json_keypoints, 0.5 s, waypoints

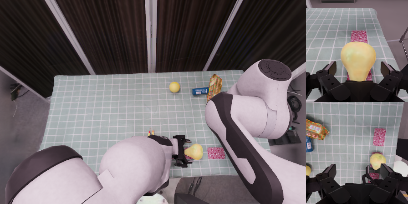R 424 -243 257, 0 0 -100, -99 -15 0, 85. L 314 -164 48, 6 -82 -57, -100 -7 -1, 85. Camera 193 8 889, 41 3 -91, 7 -100 0
{"right": {"points": [424.5, -243.0, 376.6, 476.0, -235.0, 256.5, 372.1, -250.6, 256.8]}, "left": {"points": [306.7, -66.1, 116.5, 262.0, -167.8, 47.3, 366.6, -160.2, 47.9]}}

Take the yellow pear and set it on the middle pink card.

{"right": {"points": [423.1, -242.9, 377.2, 475.6, -235.3, 257.4, 371.7, -250.6, 257.0]}, "left": {"points": [300.7, -1.5, 222.7, 256.9, -104.0, 153.9, 361.5, -95.1, 154.1]}}
